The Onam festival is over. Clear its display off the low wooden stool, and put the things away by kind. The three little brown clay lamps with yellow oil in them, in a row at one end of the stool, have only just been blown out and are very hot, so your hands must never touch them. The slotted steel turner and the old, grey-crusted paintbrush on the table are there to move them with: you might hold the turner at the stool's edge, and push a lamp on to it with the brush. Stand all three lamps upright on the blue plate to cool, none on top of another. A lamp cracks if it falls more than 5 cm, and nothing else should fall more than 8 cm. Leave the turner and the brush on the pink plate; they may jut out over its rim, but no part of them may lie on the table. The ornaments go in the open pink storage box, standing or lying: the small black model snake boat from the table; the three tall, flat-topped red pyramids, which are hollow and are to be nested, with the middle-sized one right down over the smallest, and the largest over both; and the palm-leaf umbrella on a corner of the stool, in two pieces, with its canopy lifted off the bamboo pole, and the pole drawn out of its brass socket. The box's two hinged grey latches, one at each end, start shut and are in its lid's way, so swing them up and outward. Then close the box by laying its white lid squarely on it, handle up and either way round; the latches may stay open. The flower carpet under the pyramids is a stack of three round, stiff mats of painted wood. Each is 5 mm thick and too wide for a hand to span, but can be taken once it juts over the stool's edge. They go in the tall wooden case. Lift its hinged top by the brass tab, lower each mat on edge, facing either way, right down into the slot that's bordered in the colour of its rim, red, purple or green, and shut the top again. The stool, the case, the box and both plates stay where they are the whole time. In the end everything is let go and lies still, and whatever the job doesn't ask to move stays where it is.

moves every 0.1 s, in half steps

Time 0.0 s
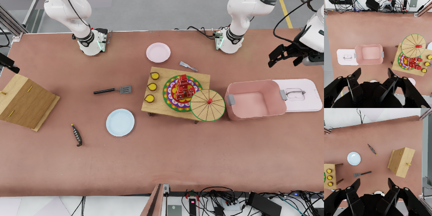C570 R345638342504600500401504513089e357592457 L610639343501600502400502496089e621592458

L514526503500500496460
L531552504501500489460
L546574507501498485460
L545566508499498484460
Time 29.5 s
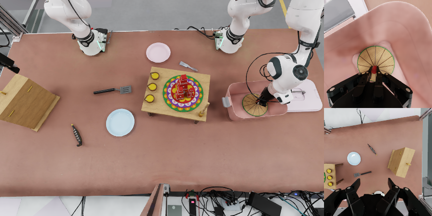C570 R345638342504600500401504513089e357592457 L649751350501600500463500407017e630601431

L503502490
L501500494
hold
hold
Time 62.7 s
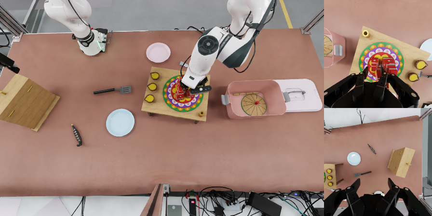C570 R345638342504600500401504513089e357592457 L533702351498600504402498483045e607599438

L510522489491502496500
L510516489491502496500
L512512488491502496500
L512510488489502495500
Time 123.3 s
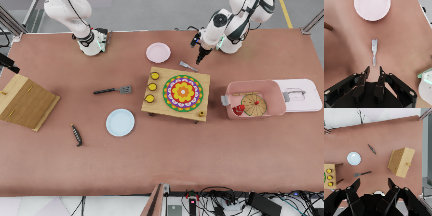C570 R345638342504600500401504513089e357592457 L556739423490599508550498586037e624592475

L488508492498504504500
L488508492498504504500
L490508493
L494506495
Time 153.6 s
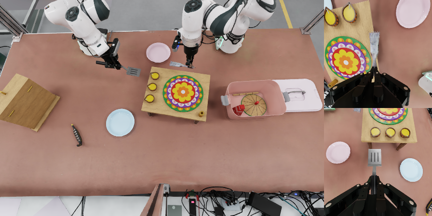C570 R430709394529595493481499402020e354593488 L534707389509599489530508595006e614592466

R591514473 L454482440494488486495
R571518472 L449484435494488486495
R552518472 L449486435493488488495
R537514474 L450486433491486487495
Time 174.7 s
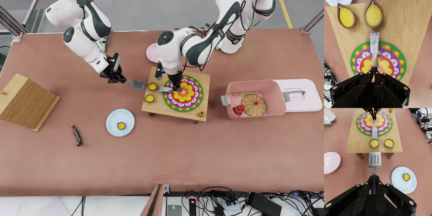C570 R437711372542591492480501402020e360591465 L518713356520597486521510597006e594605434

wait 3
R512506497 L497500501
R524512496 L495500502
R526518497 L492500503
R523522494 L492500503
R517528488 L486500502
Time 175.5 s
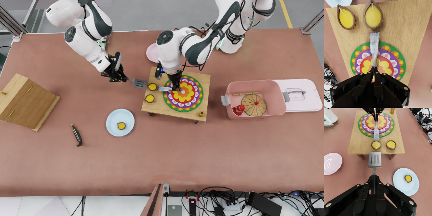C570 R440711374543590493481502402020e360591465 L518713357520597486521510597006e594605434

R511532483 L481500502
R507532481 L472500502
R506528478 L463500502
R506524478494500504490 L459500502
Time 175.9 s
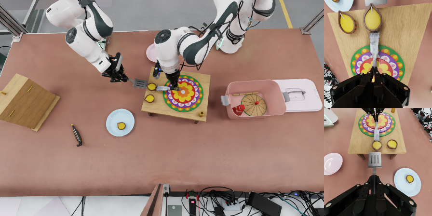C570 R440712375543590494481503402020e361591464 L514714358519597485521511597006e592605434

R507520477494500504490 L456498503
R508520479495500502490 L456498503
R508520479 L456496503
R509518482 L454494502
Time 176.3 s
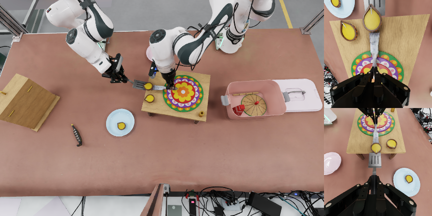C570 R440714374542590493481501402020e362592463 L509714359519597486521510597006e590607433

R510512485 L460494500
R510504489 L467494499
R508498493 L479496497
R504494495 L484496497
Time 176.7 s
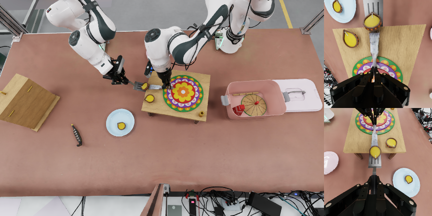C570 R441716372541591492481500402020e364592461 L504714360519597486521510597006e587609432

R504492497 L484496497
R504492497 L481494498
R503492499 L479494498
R501494498 L484494497
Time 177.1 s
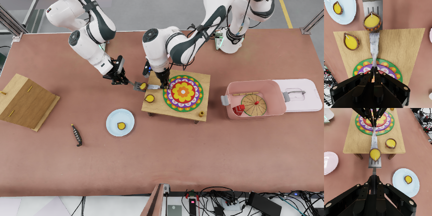C570 R441716372542591492481500402020e364592461 L501714360519597486521510597006e586610431

R500494500 L491494496
R499496502 L496494494
L499494493
R498498504 L501494494
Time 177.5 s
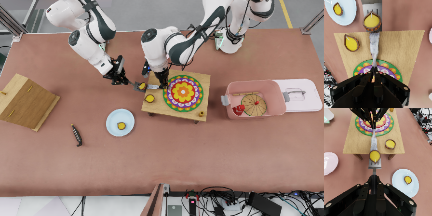C570 R441715371542590491481500402020e364592461 L501714360519597486521510597006e585611431

R498500504 L500494496
R497500505 L500496496
R497500505 L499498497
R497500505
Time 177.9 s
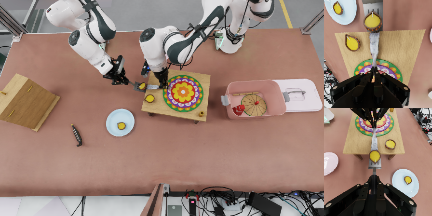C570 R441715372542590492481500402020e364592461 L501713360521597486521510597006e585612430

R496500505
R496500503
R496500503
hold
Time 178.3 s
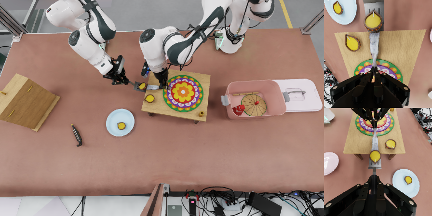C570 R441715372542590492481500402020e364592461 L501713360521597486521510597006e585612430

hold
hold
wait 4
R487506505499500493490 L529496494
R472514507496500485490 L558492490
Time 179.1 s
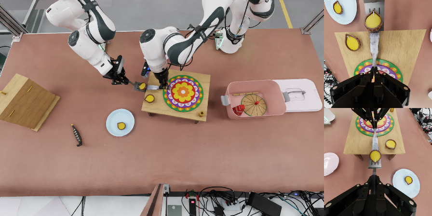C570 R441715372544589492481501402020e364592461 L501714359521597486520510597006e585611430

R455524509494500479490 L587488487
R442528510492500476490 L605484486
R428528507492502476490 L592484476
R420526508490502475490 L572486466
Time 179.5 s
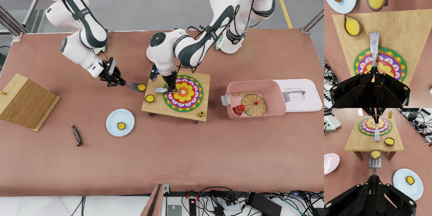C570 R434720372556583491482501402020e362592460 L513713354522597486519510598006e590608431

R423528489493502483490 L538494458
R430528470496500489490 L513500451
R438528454498500495490 L496506445
R443538439 L486508438
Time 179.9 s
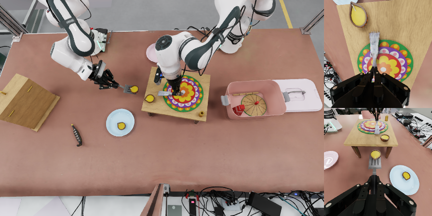C570 R424723369562578488482500402020e360592459 L517711348521597486519510598006e592608429

R443548425 L480512432
R444558415 L481516429
R455556424504502506490 L486514442
R454560422503502508490 L491510460
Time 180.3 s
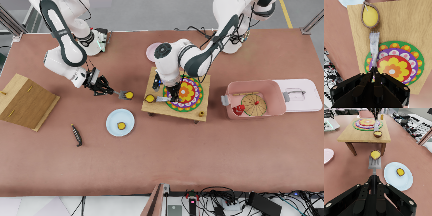C570 R416726360563577488481500402020e364594452 L515713340520597486519511598006e590612425

R452560421503502508490 L494504477
R447560416503500508490 L497500488
R453552428502500505490 L499496493
R447556425501500507490 L501496494
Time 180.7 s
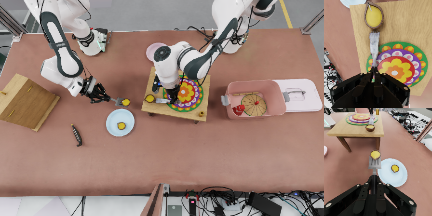C570 R410731351562578488481500402020e369597443 L514714338520597486519510598006e589614423

R446558425503500508490 L502498496
R442560418503502508490 L502500496
R453552433503500508490
R461560443504500520490
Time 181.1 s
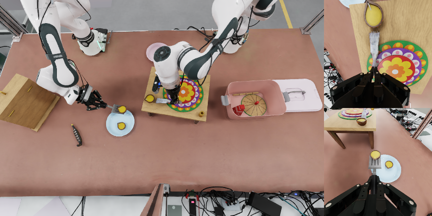C570 R405735342561578488481500402020e372601435 L515713338520597486521510597006e589614423

R470566452507500530490
R484566465510500543490
R490566475512500553490
R498550481510500552490
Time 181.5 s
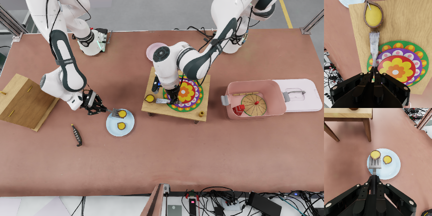C570 R404742338549587492482501402020e378604431 L514714338521597486521510597006e588615423

R502534483508502548490
R493520483506502543490
R487512480503502539490
R481506480501502534490
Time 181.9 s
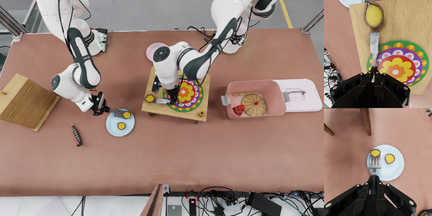C570 R407743338534594496483502402020e384606432 L514714337521597486521510597006e588615423

R481504480500504531490
R478504481499504529490
R477504482499502529490
R472504484498502526490
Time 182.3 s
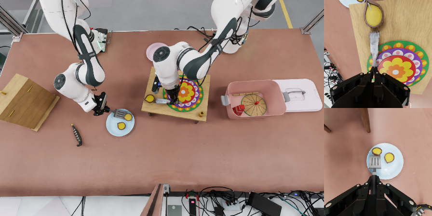C570 R407742338526597497482502402020e385605433 L514714337521597486521510597006e588615423

R464502487499502524490
R457500488498502521490
R452496490499502520490
R447484494499502515490
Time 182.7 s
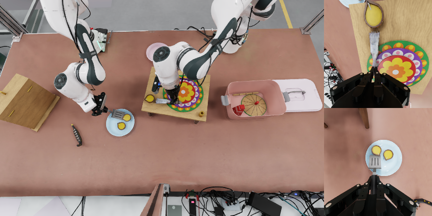C570 R403741337521598497482501402020e386605434 L514714337521597486521510597006e588615423

R447474499499502511490
R452466503498502504490
R460460509499502497490
R466460515499500493490
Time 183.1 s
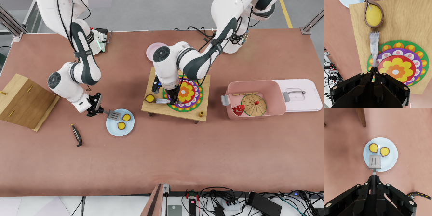C570 R399737335521598496480500402020e383604435 L514714337521597486521510597006e588615423

R468466520499498493490
R470472521499496493490
R472476520499498493490
R478480518499498493490
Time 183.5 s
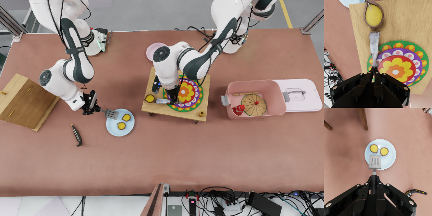C570 R396733336525597495481500402020e379601437 L514714337521597486521510597006e588615423

R480482517499498493490
R483484516499498493490
R487490514
R489494513
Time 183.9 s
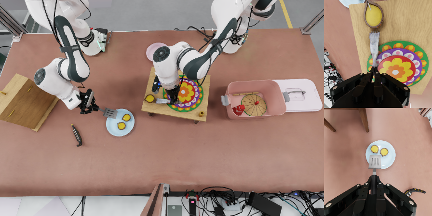C570 R394731336528596495481501402020e376600438 L514714338520597486521510597006e588615423

R491498514
R492500512
R492500512
R493500510
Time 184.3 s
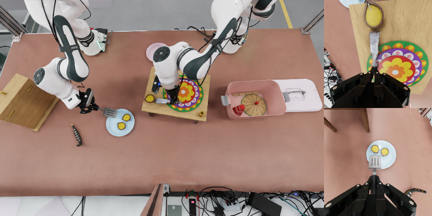C570 R394731337529596496482501402020e376600438 L514714338520597486521510597006e588615423

R495498506
R496498503
hold
hold
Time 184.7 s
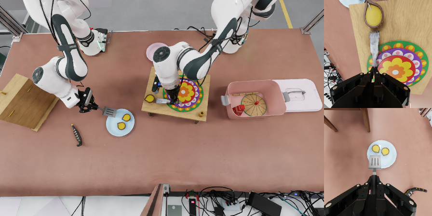C570 R393730338530595496481501402020e375599439 L514714338520597486521510597006e588615423

hold
R500502496
R497502496
R495502496
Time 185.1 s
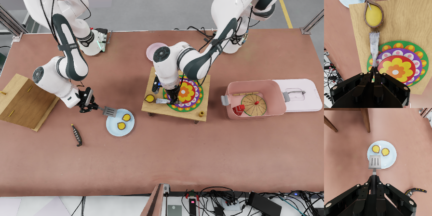C570 R394730338529595495482501402020e375599440 L514714338520597486521510597006e588615423

R497502496
R496502498
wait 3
R532474522498502490490
R564446547494502479490
R595418571493502468490
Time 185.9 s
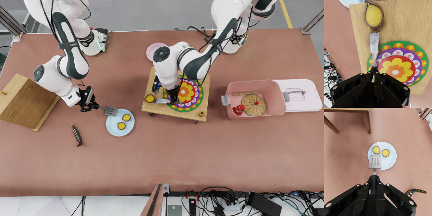C570 R397728340531595494482500402020e373598442 L514714338520597486521510597006e588615423

R615394587492502458490
R589410572495502464490
R587410572495504464490
R588412570495504464490
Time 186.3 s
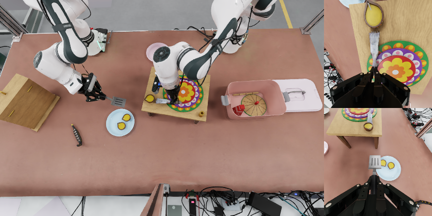C570 R410717350547588492483500401020e362593453 L514714338520597486521510597006e588615423

R596434554496506471490
R602456537497504479490
R597480516499504488490
R585500499500504496490
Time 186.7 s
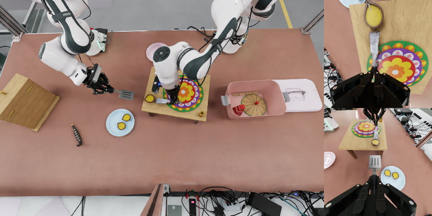C570 R424710356556583490483500402020e357592458 L514714338520597486521510597006e588615423

R571510488
R557516479
R549516473
R544512468
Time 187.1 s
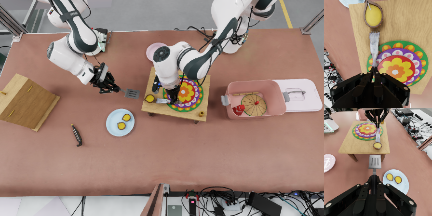C570 R431711357556582490483500402020e360592457 L514714338520597486521510597006e588614423

R538508467
R535506468
R535504470
R536504471
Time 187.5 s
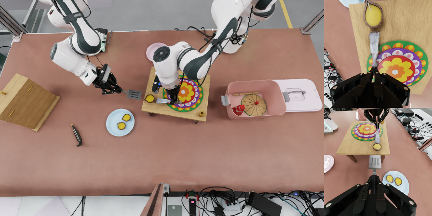C570 R433712356556583490483500402020e363593455 L514714338520597486521510597006e588614423

R538504472
R537506474
R530506475
R526506475
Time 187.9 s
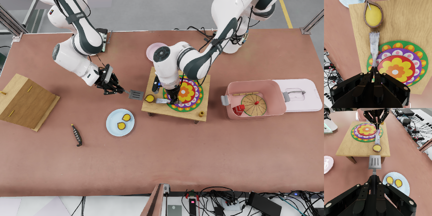C570 R436712356556583490483500401020e365593455 L514714338520597486521510597006e588614423

R520504477
R520504477
R519502478
R519502478
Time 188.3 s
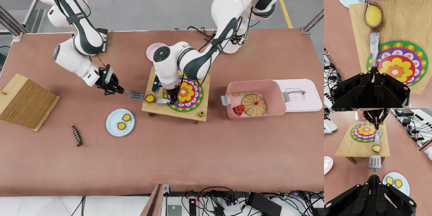C570 R436712355556582490482500402020e366593454 L514714338520597486521510597006e588614423

R517504479
R511506483
R503506488
R498504495
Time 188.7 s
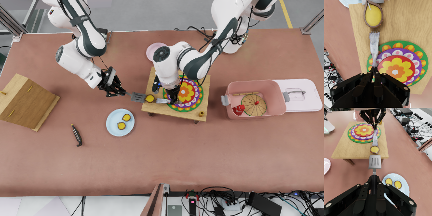C570 R439713353555583489481500402020e369594452 L514714338520597486521510597006e588614423

R496498500
R496494505
R497492505
R499492506
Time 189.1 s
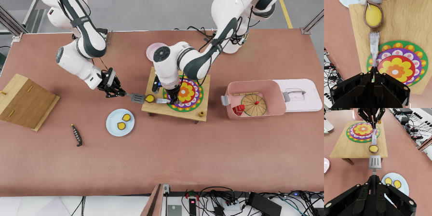C570 R438714352554583489480500402020e369594452 L514714338520597486521510597006e588614423

R501492507
R501492507
R501492507
R499492506
R499492506
R498494508
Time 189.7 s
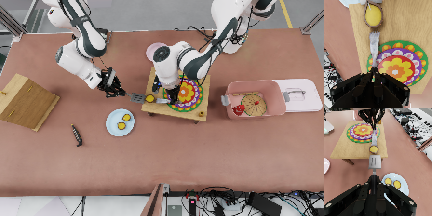C570 R438713352555583489480500402020e369594452 L514714338520597486521510597006e588614423

R498498508
R496502509
R496504509
R496504507
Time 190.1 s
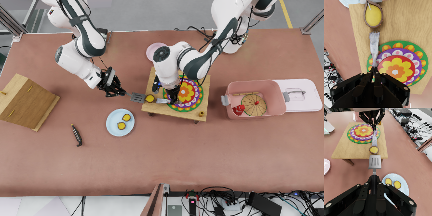C570 R438712352555583489480500402020e369594452 L514714338520597486521510597006e588614423

R497504505
hold
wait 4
R500502500
R501506498
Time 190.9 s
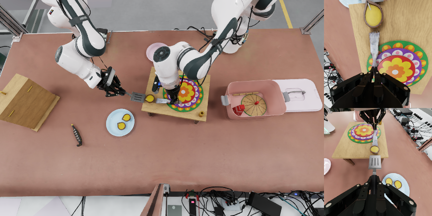C570 R438713353555583489481500402020e368594452 L514714338520597486521510597006e588614423

R503510499
R503512499
R504516497
R504518495
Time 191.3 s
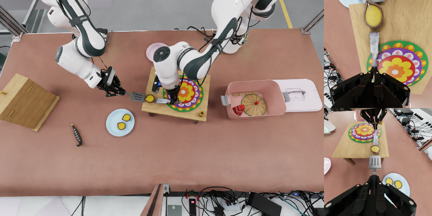C570 R438713354556583490481500402020e368594453 L514714338520597486521510597006e588614423

R504516495
R504514493
R504514491
R504512491
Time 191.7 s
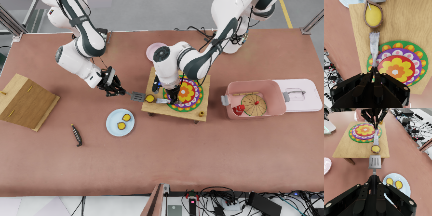C570 R438714354556582490482500402020e368594453 L514714338520597486521510597006e588614423

R504512491
R503514490
R501514489
R501512489
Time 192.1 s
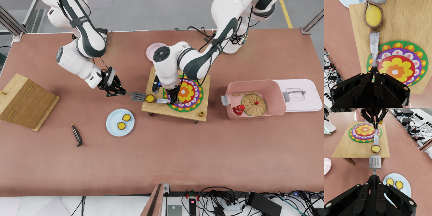C570 R438715354556582490481501402020e369594452 L514714338520597486521510597006e588614423

R501506489
R503502488
R503500490
R502500492
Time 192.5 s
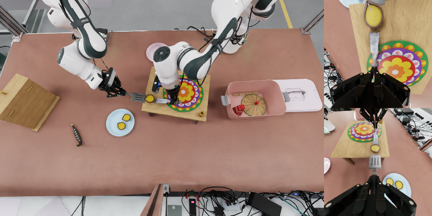C570 R439715353556583490481500402020e370594451 L514714338520597486521510597006e588614423

R500500496
hold
hold
hold
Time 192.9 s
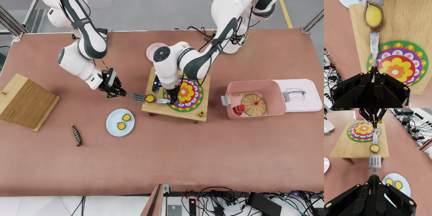C570 R439715353555583489481500402020e370594451 L514714338520597486521510597006e588614423

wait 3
L492500503
L485500504
L475500506
L468500507
